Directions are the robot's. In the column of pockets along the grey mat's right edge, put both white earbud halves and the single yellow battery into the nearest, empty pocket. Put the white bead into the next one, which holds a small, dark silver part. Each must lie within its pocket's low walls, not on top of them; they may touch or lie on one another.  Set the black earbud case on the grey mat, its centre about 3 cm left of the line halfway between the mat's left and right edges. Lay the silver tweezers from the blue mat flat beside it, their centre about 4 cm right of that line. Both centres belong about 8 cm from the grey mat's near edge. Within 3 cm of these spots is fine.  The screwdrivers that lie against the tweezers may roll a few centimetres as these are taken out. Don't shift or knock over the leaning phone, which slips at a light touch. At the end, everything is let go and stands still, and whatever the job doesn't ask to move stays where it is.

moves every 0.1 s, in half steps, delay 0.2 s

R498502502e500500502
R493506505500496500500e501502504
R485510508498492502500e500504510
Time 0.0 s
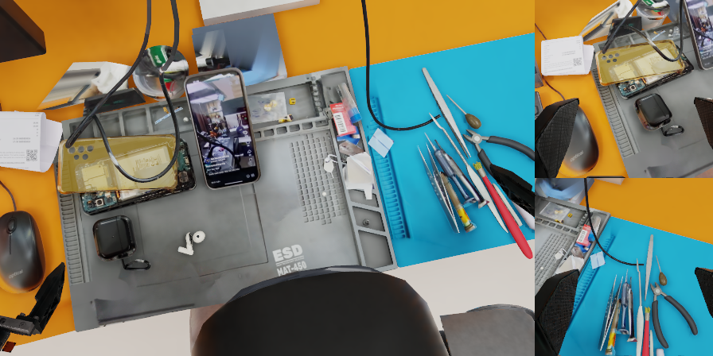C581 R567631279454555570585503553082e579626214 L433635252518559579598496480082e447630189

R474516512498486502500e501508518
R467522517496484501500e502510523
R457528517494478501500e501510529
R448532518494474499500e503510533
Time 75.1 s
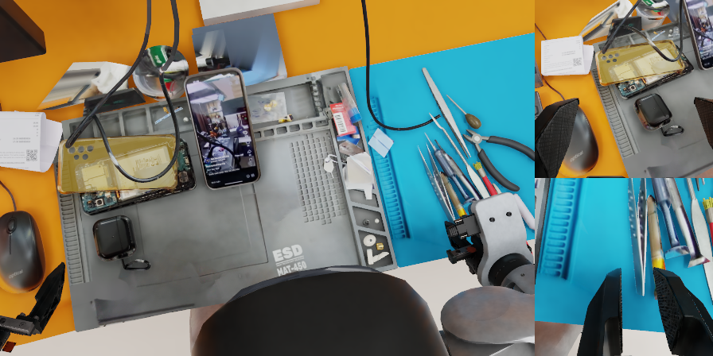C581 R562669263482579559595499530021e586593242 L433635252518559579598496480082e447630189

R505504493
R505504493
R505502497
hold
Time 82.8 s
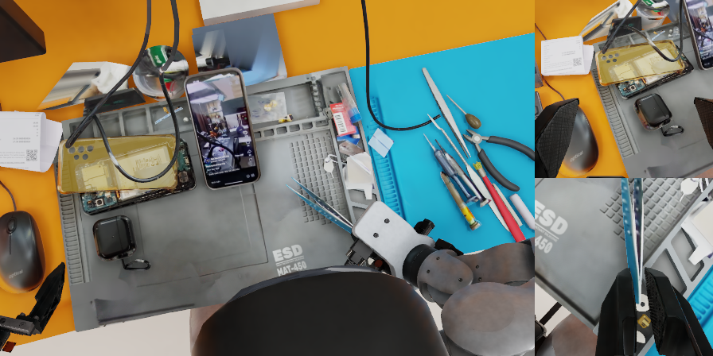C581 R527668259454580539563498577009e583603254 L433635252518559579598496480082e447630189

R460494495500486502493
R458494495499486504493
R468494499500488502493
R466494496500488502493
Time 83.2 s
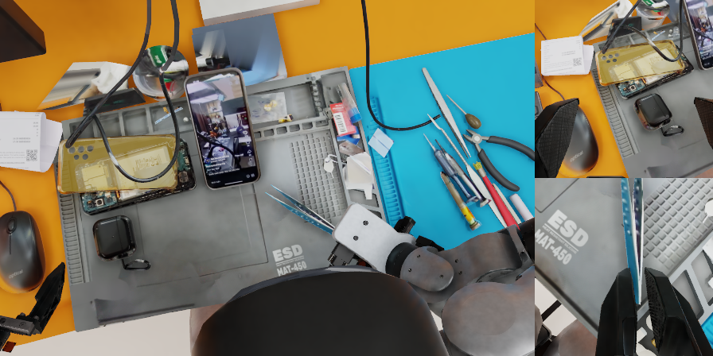C581 R521668258451580535556498583009e580606258 L433635252518559579598496480082e447630189

R466494498500488502493
R462494496500486502493
R465494500500488502493
R468494499500488502493
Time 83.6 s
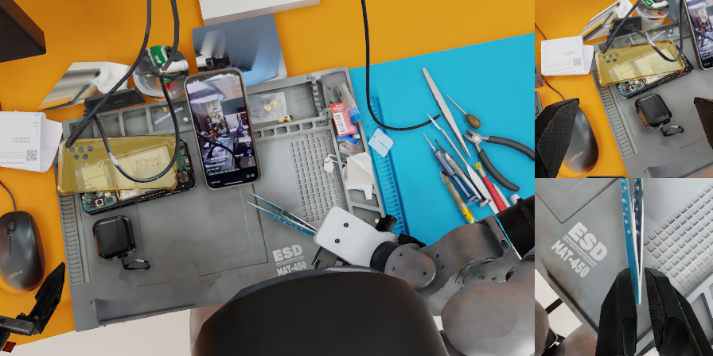C581 R516668257448580531550499587009e576609262 L433635252518559579598496480082e447630189

R469494501502490502493
R474494500502492502493
R477498502
R479500503
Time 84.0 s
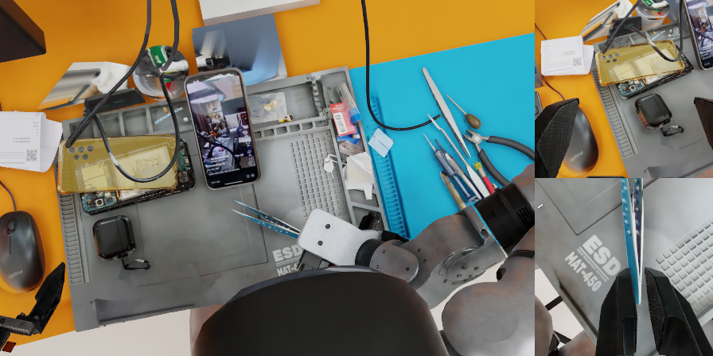C581 R511668256446580527543499590009e572611266 L433635252518559579598496480082e447630189

R477502502
R480502501
R481502503
R483500503
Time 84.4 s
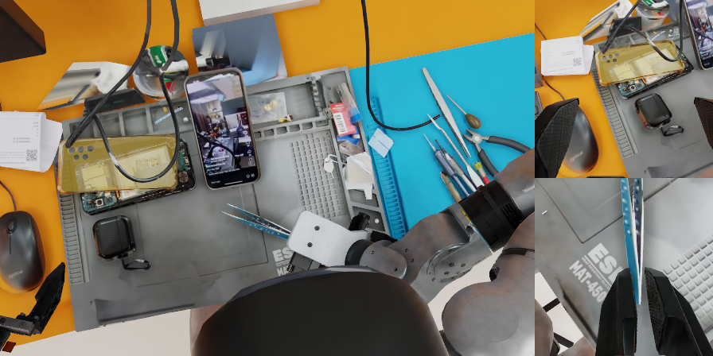C581 R509669256446580526542498591009e569613267 L433635252518559579598496480082e447630189

R487500504
R489500502
R489500502
R488500502
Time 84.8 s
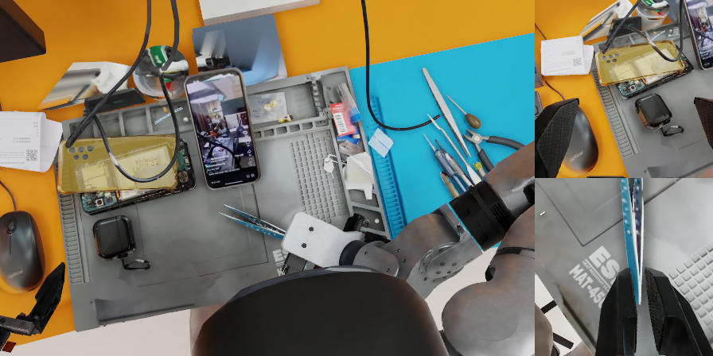C581 R508671256447580527542498591009e568615268 L433635252518559579598496480082e447630189

R488502502
R488502500
R488502500
R489502502
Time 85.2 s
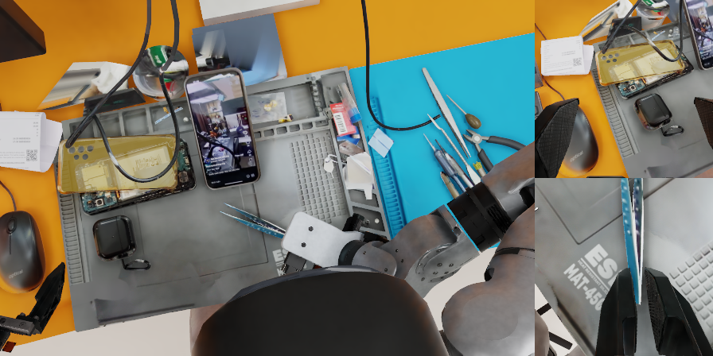C581 R508673256447580527543498590009e568616268 L433635252518559579598496480082e447630189

R490502500
R492502501
R492500501
R492498499
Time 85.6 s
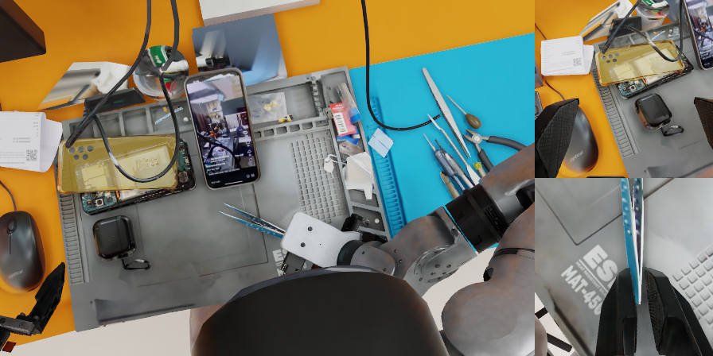C581 R507674256446580527543498590009e567617267 L433635252518559579598496480082e447630189

R494498499
R496498499
R496498499
R496498499
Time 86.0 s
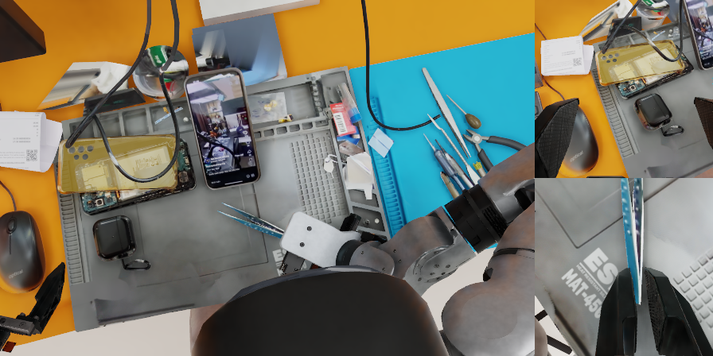C581 R507674257446579527543498590009e567617267 L433635252518559579598496480082e447630189

R496498499
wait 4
R498498500500500500514
R498498500500500500512
R498498500500500500508
